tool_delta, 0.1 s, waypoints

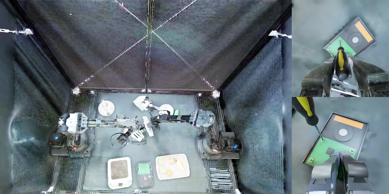R -31 1208 317, -68 70 -23, -32 0 95, 0. L -59 1093 265, -9 99 -7, -73 -2 69, 20. Camera 1242, 2 89 45, 100 -2 0

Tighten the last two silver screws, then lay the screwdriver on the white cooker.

R487505501499496501500 L499499495496501527480
